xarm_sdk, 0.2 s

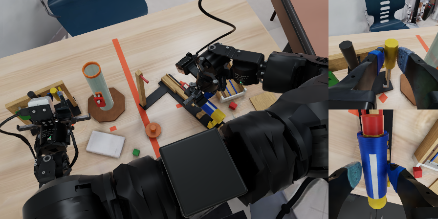R 252 -170 73, -1 1 -100, 35 -94 -1, 33. L 359 198 182, 97 -19 -14, -19 -98 0, 16. Camera -46 67 798, 39 -16 -91, -37 -93 0
right.set_servo_cartesian([252.1, -170.0, 73.2, -179.5, 0.1, 20.6])
right.set_gripper_position(296)
left.set_servo_cartesian([358.6, 198.0, 182.0, -178.2, -81.8, -12.8])
left.set_gripper_position(141)

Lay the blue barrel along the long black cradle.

right.set_servo_cartesian([252.9, -169.0, 60.2, -180.0, -0.4, 21.3])
right.set_gripper_position(0)
left.set_servo_cartesian([374.0, 199.8, 180.1, -179.3, -81.5, -11.8])
left.set_gripper_position(0)
